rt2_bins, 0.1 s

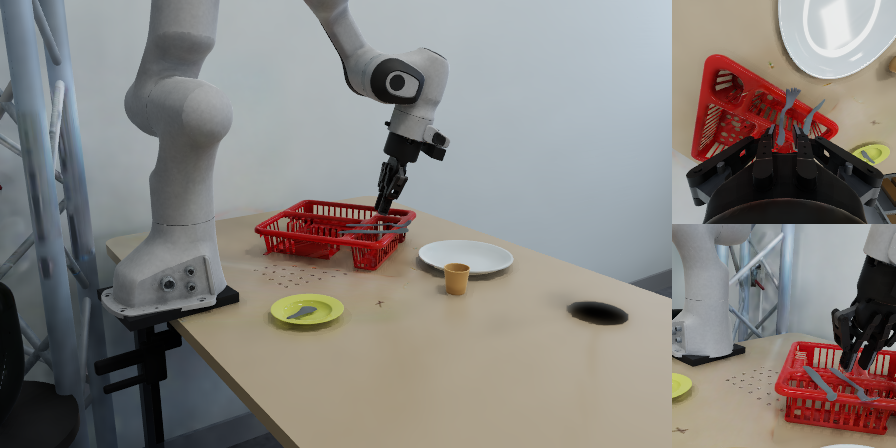R 440 -39 116, -27 15 -95, -46 -89 -1, 27. Camera -446 -1062 480, 57 77 -29, 80 -60 0

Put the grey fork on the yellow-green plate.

0 128 128 128 128 128 128 173
